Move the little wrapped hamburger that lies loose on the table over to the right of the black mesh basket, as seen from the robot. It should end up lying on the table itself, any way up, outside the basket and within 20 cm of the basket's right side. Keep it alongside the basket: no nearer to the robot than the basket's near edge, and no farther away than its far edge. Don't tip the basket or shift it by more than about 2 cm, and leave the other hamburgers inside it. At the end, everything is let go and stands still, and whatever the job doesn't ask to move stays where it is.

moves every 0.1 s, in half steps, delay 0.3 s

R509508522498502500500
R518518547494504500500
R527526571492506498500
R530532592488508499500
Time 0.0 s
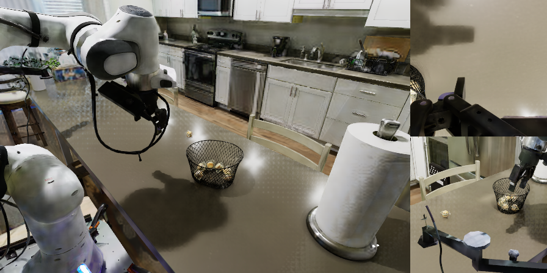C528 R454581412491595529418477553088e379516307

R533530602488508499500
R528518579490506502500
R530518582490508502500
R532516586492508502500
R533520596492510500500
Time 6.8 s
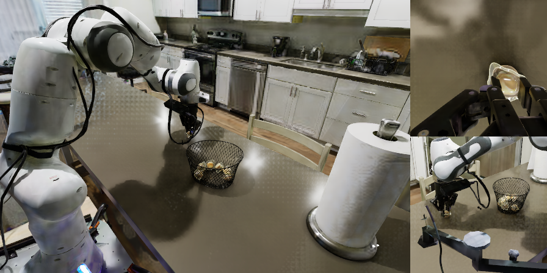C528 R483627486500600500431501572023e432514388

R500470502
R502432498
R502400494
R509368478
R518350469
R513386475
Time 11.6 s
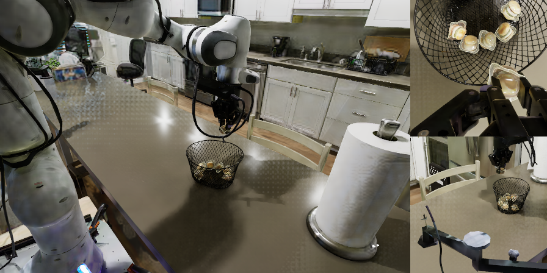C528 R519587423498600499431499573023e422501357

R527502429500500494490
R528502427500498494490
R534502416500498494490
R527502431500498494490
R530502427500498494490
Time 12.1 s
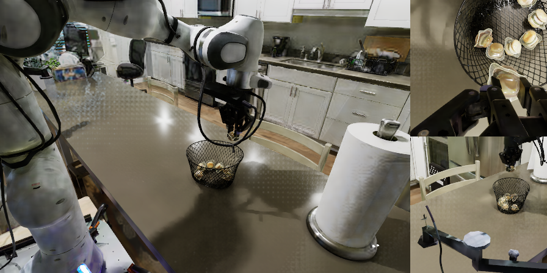C528 R526587409497600500432498573023e423501355

R532502425500498494490
R538502416500498494490
R529502433498498494490
R533510432498498494490
R537516432498498494490
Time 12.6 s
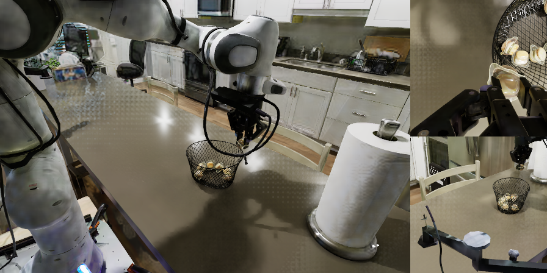C528 R531587398497600500432498573023e423501353

R546522420498498494490
R550542418498498494490
R550560424498498494490
R545572434498498494490
R534588452
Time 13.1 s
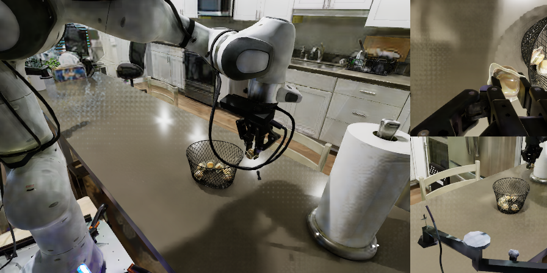C528 R537589384497600501432498573023e425501352

R526596467
R517602477
R511602487
R506596490
R504584494
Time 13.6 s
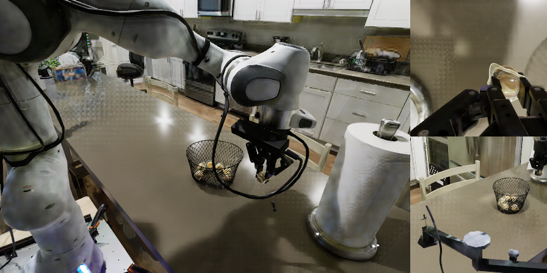C528 R543603375498600499431499573023e431503354

R504570496
R504548496
R504538496
R502532496502500494490
R502530494502500494490
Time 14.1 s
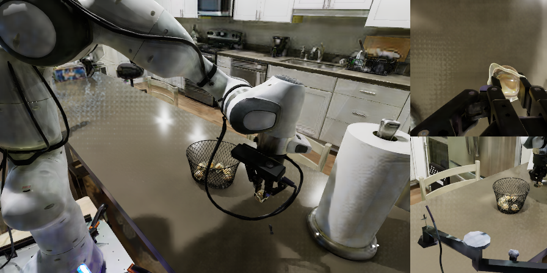C528 R544618374497600499431499573023e436505357

R502530494
R502528494
R502528494
R502526496
R500524496
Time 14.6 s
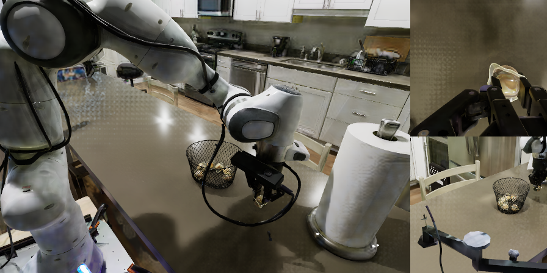C528 R544623374498600499431499573023e439506358

R500518496
R500514496
R502508496
R502506496
R502506496
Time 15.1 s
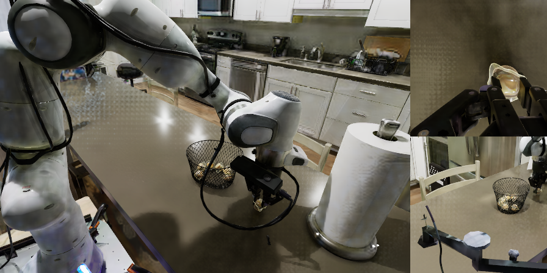C528 R544626374498600499431499573023e440506358

R500506496
R498506496
R496502496
R496498498
R496496500
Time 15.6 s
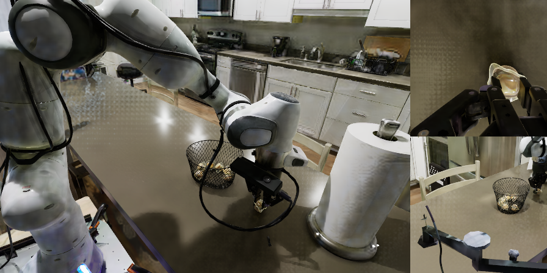C528 R544627374499600500431500573023e440506359

R496496500
R494496502
R494496502
R496496502
R498496502
hold
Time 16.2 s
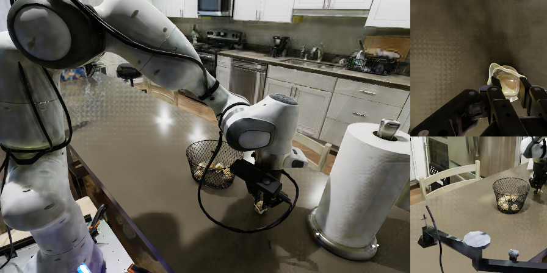C528 R544627373500600500431500573023e440506358

R500496502500500500540
R500498500500500500540
R500496500500500500540
R500496500500500500540
R500480500500500500540
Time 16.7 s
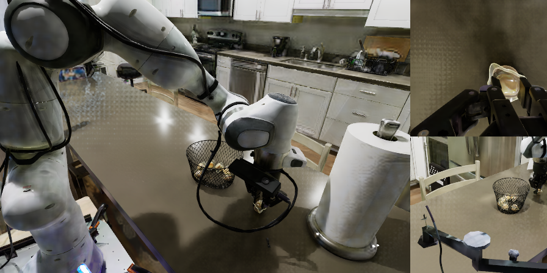C528 R544627374500600500431500573032e439506358

R500468500498500500538
R498434500498500502529
R496404498498500502519
R498372494496500504510
R500352492
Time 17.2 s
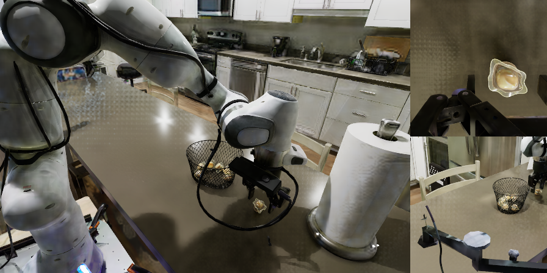C528 R544622374501600501431500572082e436504356

R500354492496504502500
R502364492494504502500
R502410492494504504500
R504452492492506504500
R506484492492506504500
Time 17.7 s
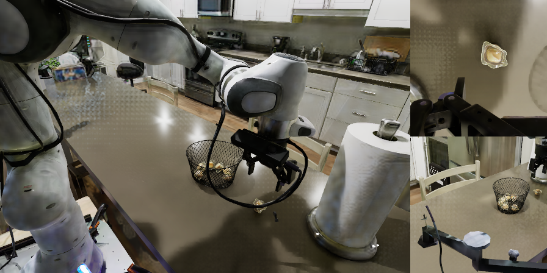C528 R543597375502600504429499571088e429502352

R506500492490506504500
R506502492490506504500
R506502492490506504500
R508500494492504504500
R510500496
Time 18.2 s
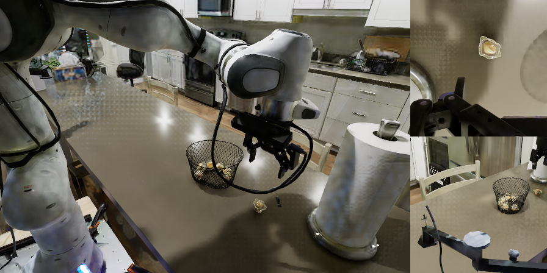C528 R543593374501600502430499571088e427501351

R510500498
R506500498
hold
hold
hold
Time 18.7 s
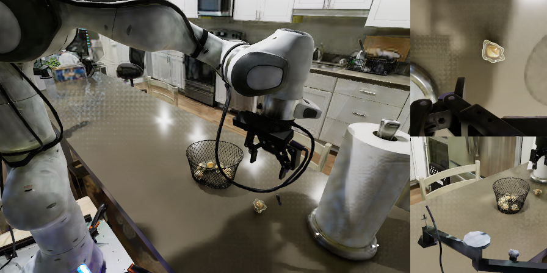C528 R544593374500600499431501573088e428502352

hold
hold
hold
hold
hold
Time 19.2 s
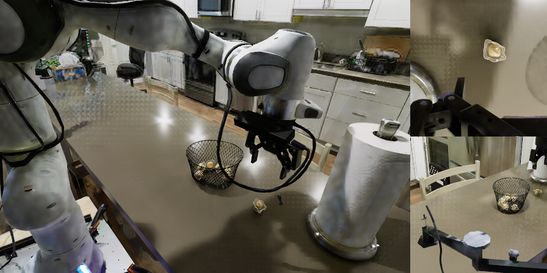C528 R544593374500600499431501573088e429502352

hold
hold
hold
hold
hold
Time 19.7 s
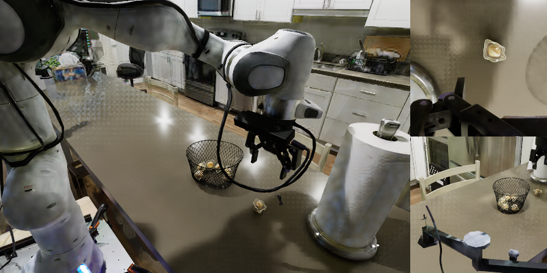C528 R544593374500600499431501573088e429502352

hold
hold
hold
hold
hold
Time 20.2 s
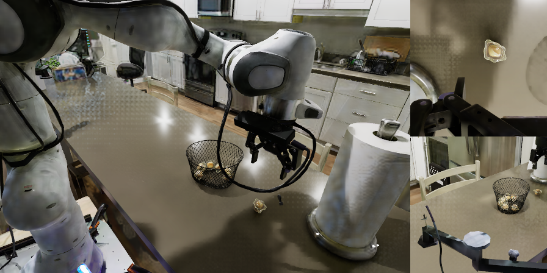C528 R544593374500600499431501573088e429502352

done
